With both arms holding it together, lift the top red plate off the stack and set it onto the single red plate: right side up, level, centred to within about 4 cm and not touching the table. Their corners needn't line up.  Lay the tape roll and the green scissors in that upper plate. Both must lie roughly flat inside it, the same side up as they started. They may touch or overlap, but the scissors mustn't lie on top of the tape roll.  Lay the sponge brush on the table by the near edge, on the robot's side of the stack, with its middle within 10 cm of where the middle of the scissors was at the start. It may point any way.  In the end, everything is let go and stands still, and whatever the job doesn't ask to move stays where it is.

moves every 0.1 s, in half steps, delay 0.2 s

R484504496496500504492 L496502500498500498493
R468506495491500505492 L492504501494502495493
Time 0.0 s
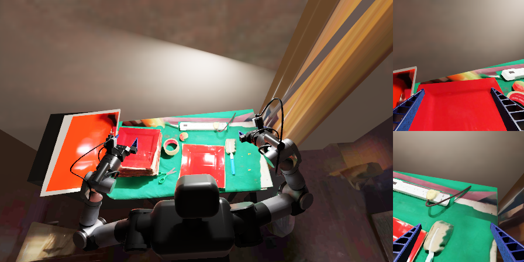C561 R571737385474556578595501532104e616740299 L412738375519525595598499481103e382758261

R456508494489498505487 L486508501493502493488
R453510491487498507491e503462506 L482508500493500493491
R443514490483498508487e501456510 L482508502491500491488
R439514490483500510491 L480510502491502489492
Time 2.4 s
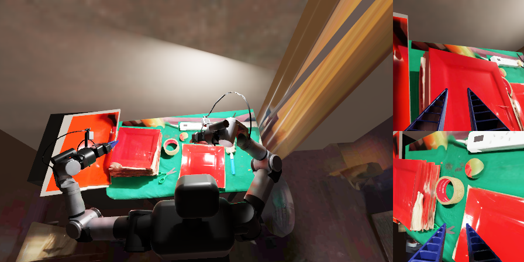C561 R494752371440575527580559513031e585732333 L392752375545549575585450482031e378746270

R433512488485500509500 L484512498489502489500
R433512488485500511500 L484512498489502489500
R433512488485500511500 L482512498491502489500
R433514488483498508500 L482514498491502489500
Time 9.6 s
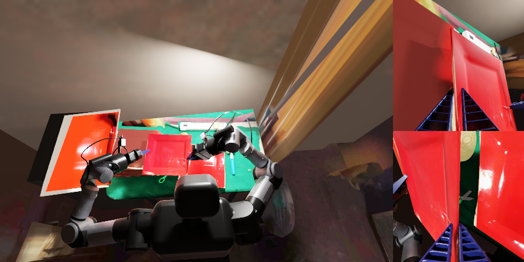C561 R492759349424565498565576491012e592746326 L439760364557553563569427499014e376742264

R567502496498498502490 L569500495
R569502497 L571500495502500500490
R568504499498498500490 L571502495
R566504498 L571502495502500500490
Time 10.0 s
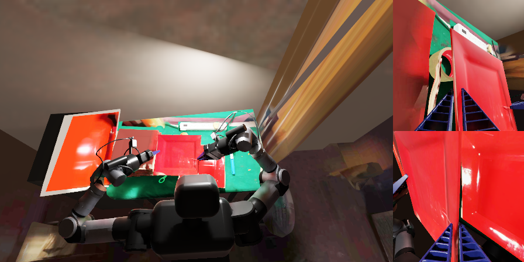C561 R506759349424565497564576492012e599748319 L453760363556553564569427500014e376737268

R565508496 L567506494
R561514494500498500490 L565510492502500500490
R557524493 L561520492
R553530491 L557528491
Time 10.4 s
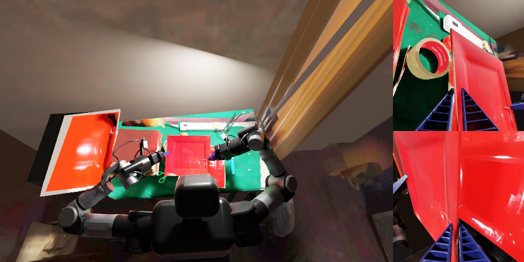C561 R519760349424565497565576493012e606748312 L466762362555553565569428501014e376732276

R547538490e528496458 L551536491
R543546490498498502490e526496458 L547542490500500500490
R533550489 L535546489
R521546490 L525542492
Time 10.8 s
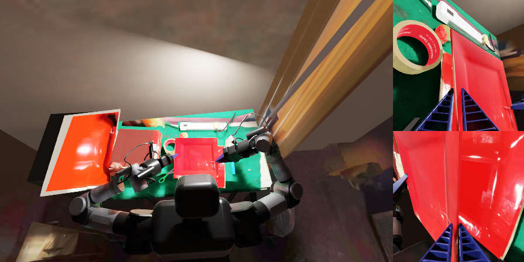C561 R530767348424565496565576494012e611749305 L477768360554552566569428500014e380741285

R515534493 L518534496
R509528495 L515528495
R504524496 L510524497
R502522496e505496492 L506520499
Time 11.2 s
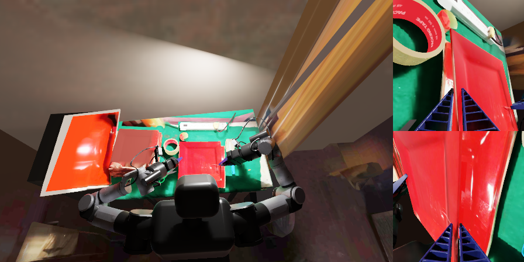C561 R535776347424565496565576493012e613751299 L481777359554553565570428501014e383751288

R502518496e507492493 L506516499
R502514496 L506514499
R502512496 L506512501
R500512498 L506512501
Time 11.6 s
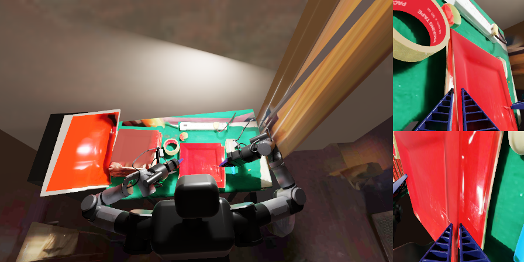C561 R535779346424564496565576494012e613751298 L482780359554553565570428501014e384754287

R500514498 L506512501
R500512496 L504512500
R500506496 L504506500
R498504498 L504502500
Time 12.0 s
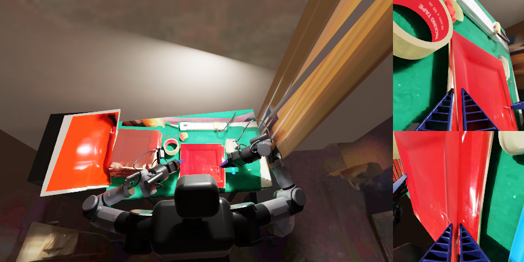C561 R536782346424564496565576493012e614752297 L483783359554553565570428501014e385756287

R498502498
R498502496 L502504498
R498502496 L502504498
R498502496
R498502496
hold
R494494497498498500515 L508498499498498498514
R488488499498498500515 L512492499498498498513
R494488497500498500512 L506492499500500498510
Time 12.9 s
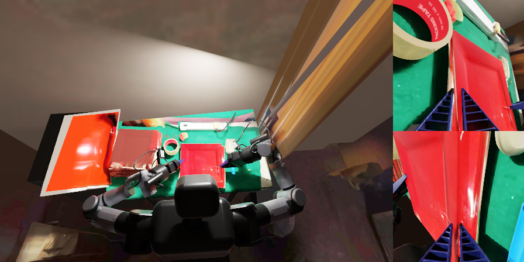C561 R536782346424564496565576493013e614752297 L483783359554552566569428501014e385757287

R506492497 L494496499
R515490495 L486492499
R520488496 L480488502
R524486496 L476484504
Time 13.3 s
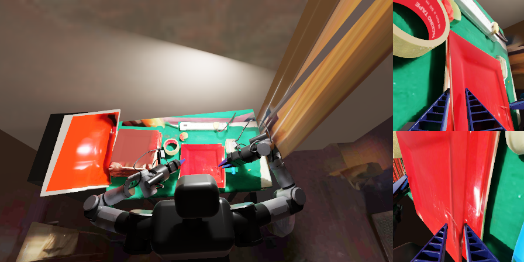C561 R536780346424564495565576494027e614751298 L483782358555552565569427501025e385757287

R526486497 L474482503
R520496498 L482492502499506506500
R508500497e509482495 L494498501501512512500
R502502496e509482495 L497498506503516514500
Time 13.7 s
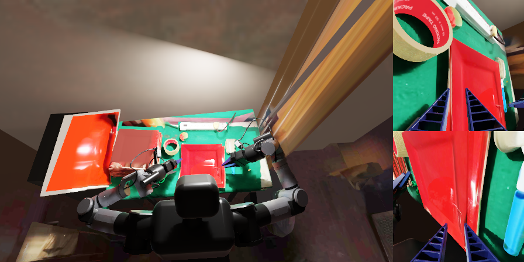C561 R540777346423564495564576494027e615749296 L479779357555553565569428500026e382751284

R502504496 L500500504500520516500
R502504496 L497498506500522518506
R502502496 L500498504502524520506
R500502498 L499498506502526522506
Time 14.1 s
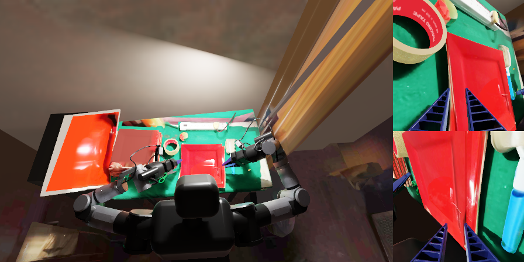C561 R540777346423564495564576494027e616747296 L480779357558559556576436489027e381744288

R498502500 L500498504502526524500
R489502505502498496500 L499496506502526522500
R481502510507496493500 L502498502500526522500
R470498515509492491500 L502498504500526522505
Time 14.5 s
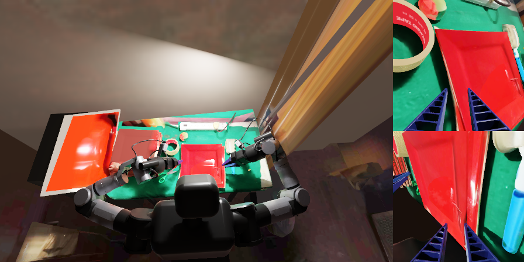C561 R540777346424565495565576494027e615747297 L480779356558568545581449472033e383738295

R464498521511490491500 L504496504502528522505
R455496528515490487500 L500498504502526522505
R449496531517488486500 L498498502502526522500
R443494533517486486506 L492498497500526522500
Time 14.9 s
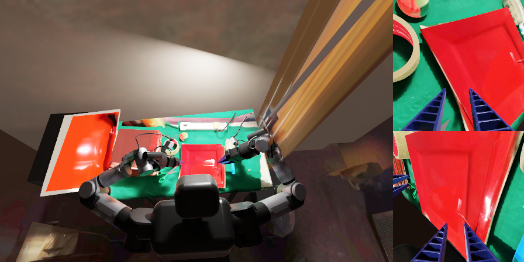C561 R533776351428569497569572503027e612746304 L481779355554577533581463455037e388736303

R443494533517488486506 L488496495500526522500
R445494533518488484505 L481496492502526522500
R447496533518486484500 L477498488502528522500
R446496535518486484500 L469498483500528522500
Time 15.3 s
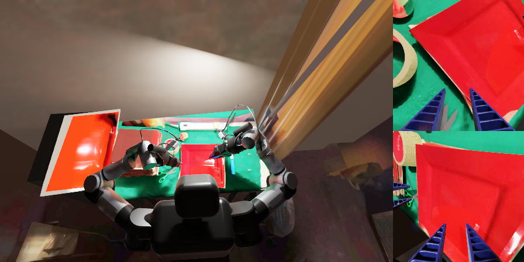C561 R521775359435576502575563519032e604744316 L479779353546586523575476438039e392734310

R446496535518488484500 L466496483500526522500
R445494533517488486500 L462496482502526522500
R447496533517488486500 L462498480502526524500
R446496535518488484506 L460498478500526524500
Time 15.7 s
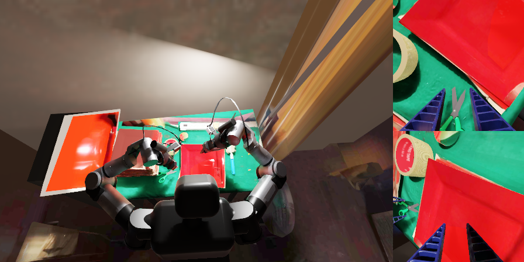C561 R509773366443582507579551534033e592740327 L472779348536592514563488423039e395730312

R448496535518488484506e438460534 L462496478500528522500
R446498535518488484505e437460530 L462496480502526522500
R448500537518490482500 L464498480502524522500e498458496
R445502533518488482500 L462498476502528522500e499452494
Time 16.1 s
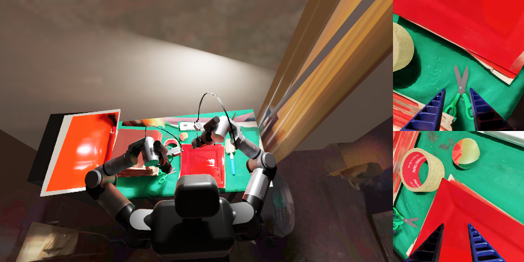C561 R497772374451586514580538547038e579735335 L464778343522597508547497412039e396726313

R447504533520488484500 L458496478502530524500
R451508527518490484500 L475498488501516514500
R458508522515492485500 L494498499
R468506517511494489500 L500500502e497470492
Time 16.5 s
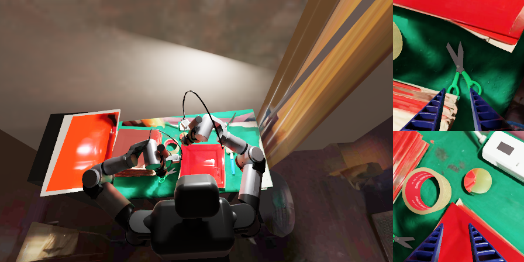C561 R485772381459588523578521558039e565729339 L457778339508600506528503404039e396720313

R477506514509494491500 Le497464490
R481508512507496493500 L496498504
R485508509507498495500
R489506509505498494500
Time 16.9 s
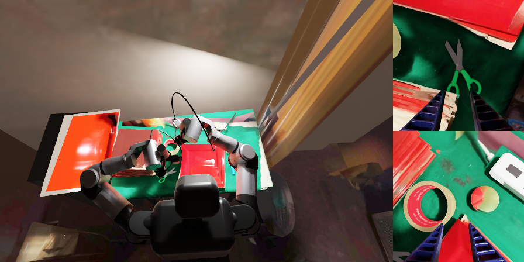C561 R478773384464589528576511564039e556727340 L457778338507600506528503404039e395716311

R491506507505498494500 Le501482494
R493504507505498494500 Le501478494
R495506506503498494500 L498500504
R493504505502498496500
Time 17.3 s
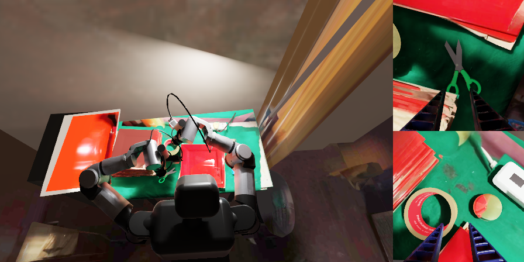C561 R475773385466589531575506566039e552726340 L457778338507600506528503404039e395714311

R495506508504498496500
R499504506
R502504502 Le500486496
R504502500 Le500486496
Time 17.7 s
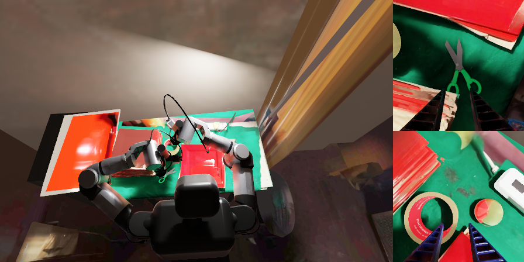C561 R473774386466588532574503567039e550726340 L456778338507600506528504404039e395713311

R504504500
R506504503
R506504503
R506502501
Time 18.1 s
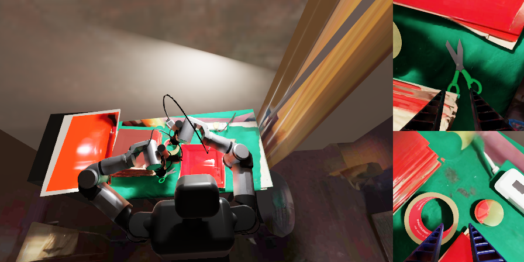C561 R472774386467588533574503567039e549726340 L456778338507600506528504404039e395712310

R506502501
R504504500
R506504503
R506504503
R506504503
R506504503
R506504501
R504502500
hold
R498512504 L504512496500498500500
R493524507500502498500 L511522495500496500500
R491534507 L513532493498496502500
R491536507 L511538493498496502500
R493534507 L507536495
R495532506 L502534496
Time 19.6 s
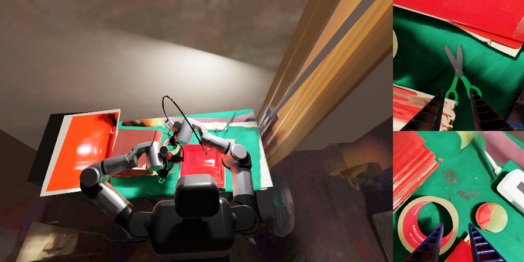C561 R471778388468589533574502567039e547728340 L458782338507600507531504405039e396713312

R497526506 L500528498
R498520504 L500522496
R500510502498500498461 L500512496498500500461
R502504500498500498461 L500506496498500500461
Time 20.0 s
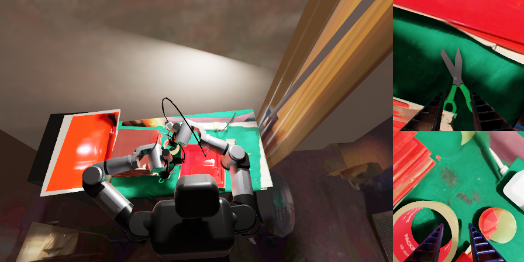C561 R470784389468589533574502567039e546730339 L459788338506600506531504405039e397715313

R502502500500500498474 L500504498500500500475
R502502498500500500491 L500504498500500500483
R506488497500500500491 L506498484500500500483
R511474495500500500491 L509494469500500500483
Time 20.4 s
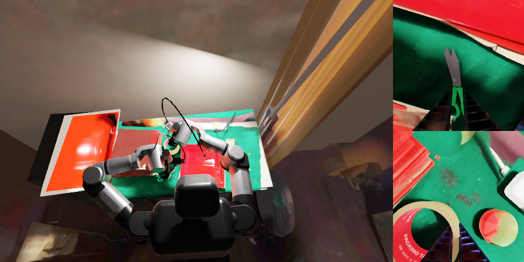C561 R469784389468589533574502567011e546730339 L459788338506600506531504405018e397716313

R513456491 L513470469
R515446487 L516448481
R513450489 L516442498
R511460491 L514446503
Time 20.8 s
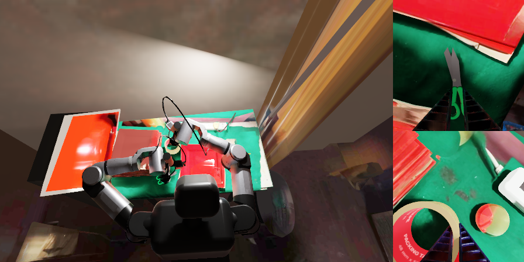C561 R472779388468589533574502567011e547728340 L461785333506600505531503405018e397714313

R505478494 L508468505
R502492498 L504490502
hold
hold
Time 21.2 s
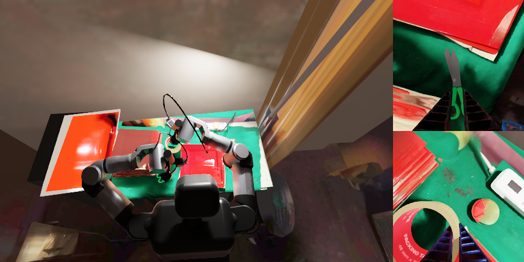C561 R473773387468589533574502567011e549725340 L463776333506600506531504405018e399710313

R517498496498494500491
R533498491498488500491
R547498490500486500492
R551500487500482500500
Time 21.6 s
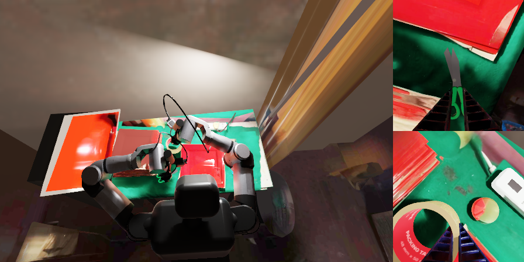C561 R475772386467589532572502569005e552725340 L463776333506600506531504405018e399710313

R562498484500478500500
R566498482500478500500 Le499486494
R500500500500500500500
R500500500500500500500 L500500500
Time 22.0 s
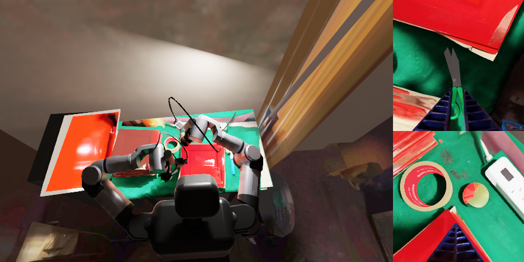C561 R487772383463589527562502579000e563727339 L463776333507600506531504405018e399710313

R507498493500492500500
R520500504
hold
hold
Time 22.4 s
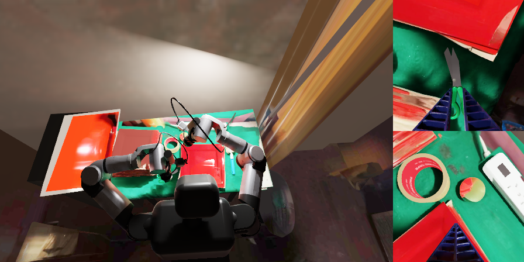C561 R489771383462589526560502580000e566727339 L463776333506600506531504405018e399708313

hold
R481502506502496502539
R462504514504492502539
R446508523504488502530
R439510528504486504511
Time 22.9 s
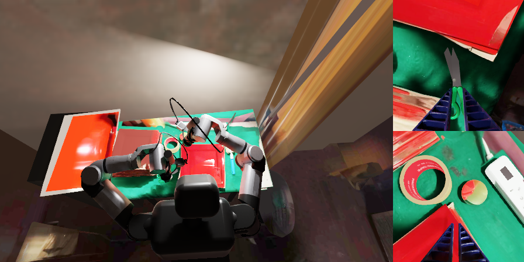C561 R486772384461588526558502581019e564727339 L463776333506600506531504405018e399708313

R439510528506488505500
R441510528506488505500
R450524523504490502500
R464536523502494502500
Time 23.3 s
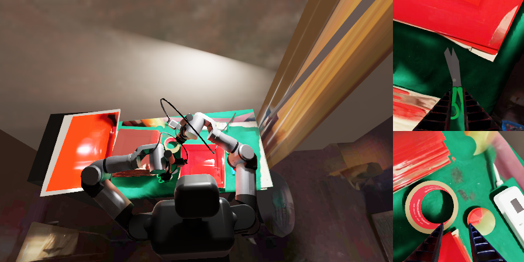C561 R473773389455586525549501587039e554728340 L463776333506600506531504405018e399708313

R476542516
R487546511
R491538505
R493530505
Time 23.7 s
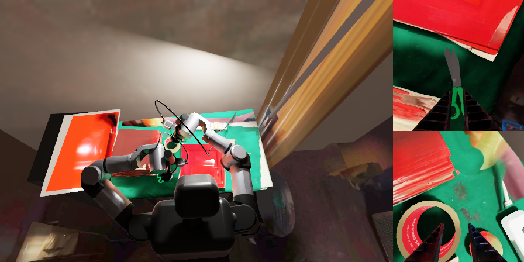C561 R466781393452585524545500589039e547731339 L463776333506600506531504405018e399708313

R498514504502500498461
R502506502500500498461
R500502500500500500474
R500502500500502500492
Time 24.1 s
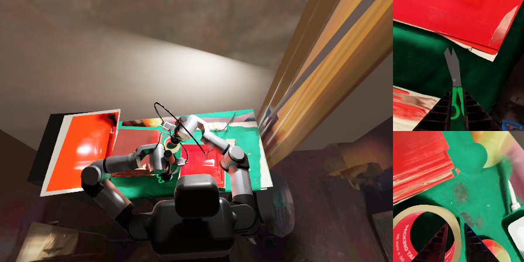C561 R465784394453585524545500589018e546733339 L463776333506600506531504405018e399708313

R504488496500500500491
R509474495500500500491
R513456491
R515444487
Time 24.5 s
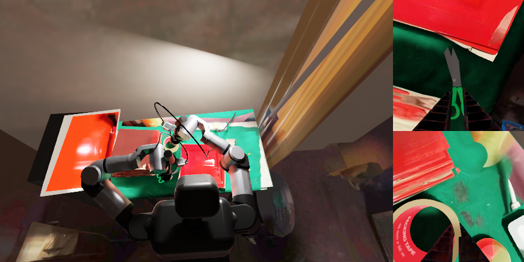C561 R465783393453585524545500589010e546732339 L463776333506600506531504405018e399708313

R513450489
R511462491
R505480494
R502492500
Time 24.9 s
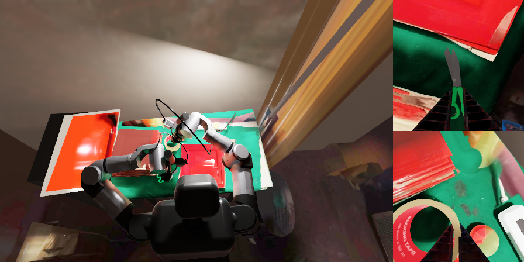C561 R468774391453585524545500589010e549728340 L463776333506600506531504405018e399708313

hold
hold
R515498495
R529498491500504500492
R544498486500506500492
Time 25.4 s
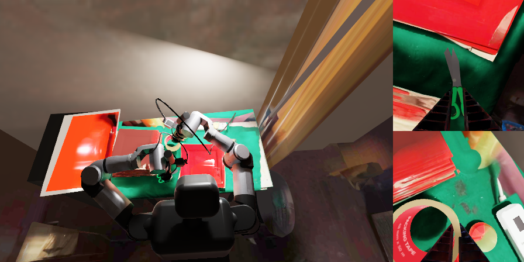C561 R469772391453585524545500589010e551727340 L463776333506600506531504405018e399708313

R548500483502506498492
R556500481502508498491
R560500480500508500492
R564498480500508500492
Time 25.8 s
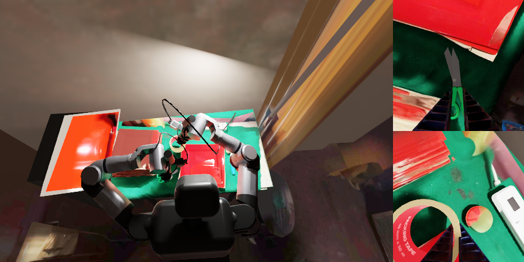C561 R478772388455585527550500587010e560728339 L463776333506600506531504405018e399708313

R562498478500506500491
R561498476500506500492 Le499488494
R562500478500508500491 Le499488494
R562500478502510500491
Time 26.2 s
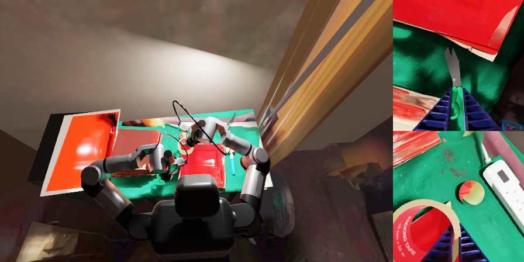C561 R491772384456585529555500584010e573730337 L463777333507600506531504405018e400708313

R562500478500510500491
R561498476500510500491
R562498478500512500491e551508473
R563500476500512500491e549508471
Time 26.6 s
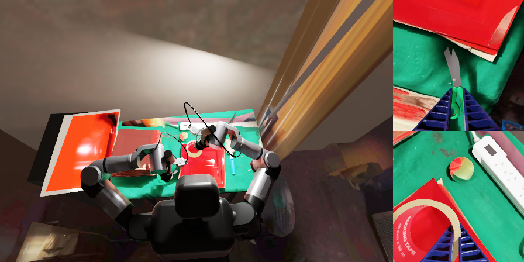C561 R504772379458585532561500579010e585730332 L463777333506600506531504405018e400707312

R563500476500512500491
R556504477502512498491
R550510481502512500491
R538518484500508500491
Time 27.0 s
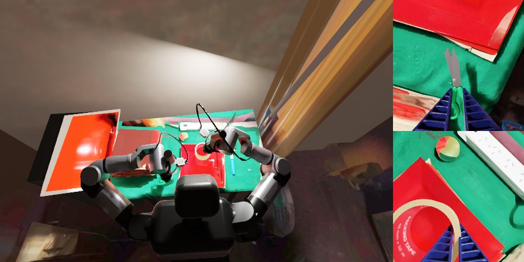C561 R517772375462585536568500573010e596731326 L463777333506600506531504405018e400707312

R529524489500508500491
R515528491
R509530495
R504526498
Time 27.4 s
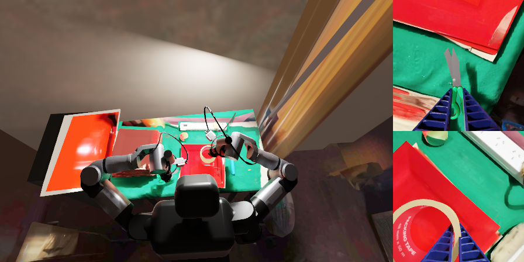C561 R525776372464585539573499569010e602731320 L463777333506600506531504405018e400707312

R502522500
R500510500500500500521
R500504498500500500521
R500486498500500500517 L516500504500510500490e511492507
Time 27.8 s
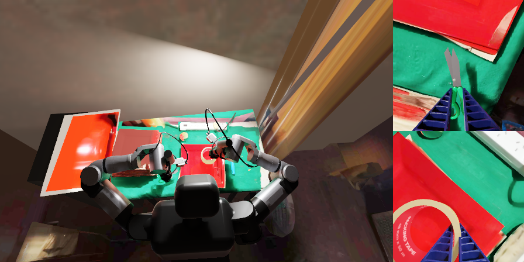C561 R526780372464585539573499568011e604733319 L463777333506600506531504405018e400707313

R500470500 L529500509500518500490e522494518
R506458501500504500500 L543498512500524498490
R510458499498508498500 L551498515500530498490
R518464496498514498500 L559498518500534500490
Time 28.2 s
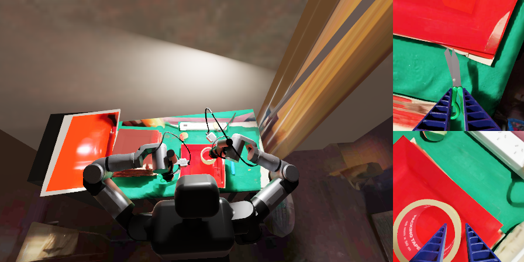C561 R525776371464585539573500568030e604732319 L467777334507600505522504403018e403706315

R525468490498518500500 L564496520500536500490
R538482486494526497506 L568496521500538500490
R542492482494532497506 L569498519500538500490
R546502478492532497505 L569498519500536498490
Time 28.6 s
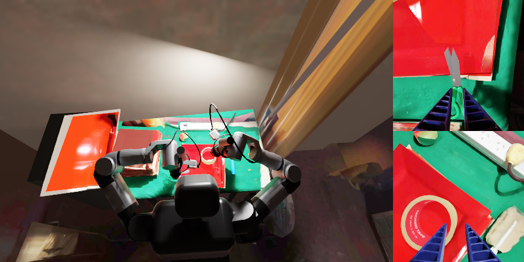C561 R530770369470586540581501559031e604727319 L480776337508600503495503400018e414708322

R548506477492534497500 L569498519500536498490
R552514477492536497500 L567500518500536500490
R550516477492534497500 L565502518500534500490
R532512485494520497500e512476481 L537500512500518500490
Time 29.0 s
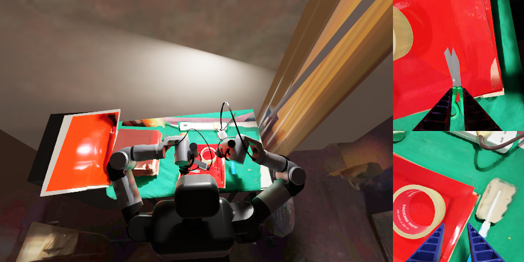C561 R540770365481589542593503536036e607724315 L494776340509600500467503406018e426709328

R527512487496518498500e512474481 L525508508500510500490
R532516483496522498500 L525516508500514500490
R532516481494520497500 L527518507500514500490
R526514484494518497500 L516518506500508500490
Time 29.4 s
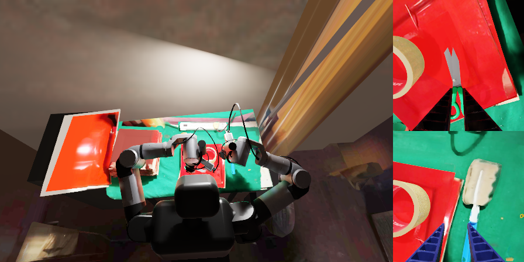C561 R547772362490591541598503518036e610720311 L502777343509600499453504412018e434711330

R521514488496514498500 L508520503
R517512492498510498500 L504520500500502500490
R517508494498510500500e505484488 L504518500
R513508493498508500500e505482488 L504514498
